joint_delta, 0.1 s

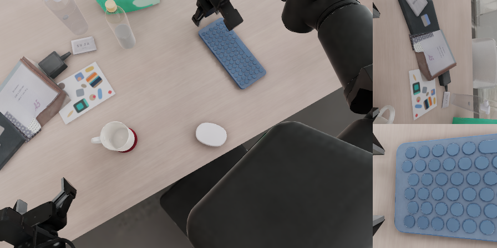R joints -67 -35 73 -37 87 -65 15, 516 -385 18, 13 -1 -99, 11 99 0, 79. L joints 26 19 31 -152 15 68 -29, 357 332 207, 79 -19 -58, -25 -97 -2, 107. Camera 158 31 833, 13 -11 -99, -66 -75 0

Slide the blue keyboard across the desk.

R518490496479487511517499 L500500500500500500500501
